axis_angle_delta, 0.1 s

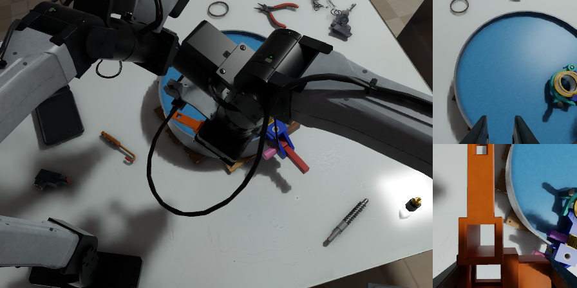R 208 65 199, 22 28 -93, 90 -43 9, 60. L 352 173 229, 59 -28 -76, -44 -90 -1, 20. Camera -88 -1 737, 46 12 -88, 13 -99 -7

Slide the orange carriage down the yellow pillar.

right position: 2.3 -3.5 2.2; rotation: 0.31 -0.30 -0.90 5.1; gripper: 4.6
left position: 0.0 0.0 0.0; rotation: 0.26 -0.54 0.80 0.1; gripper: 2.0
